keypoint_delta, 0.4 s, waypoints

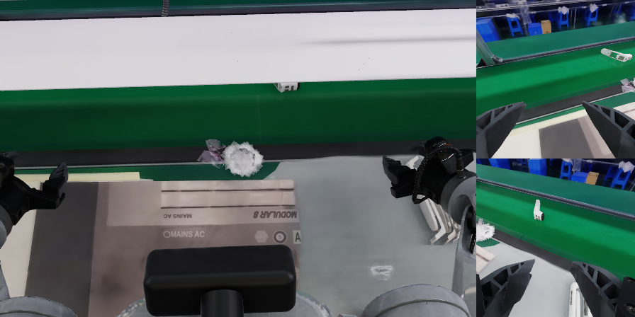R 289 953 429, -34 62 71, 90 -1 44, 52. L -338 914 398, 16 57 81, 97 5 -23, 79. Camera 1072, 0 91 41, 100 0 0

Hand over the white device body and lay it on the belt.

R421526594503508493493508491
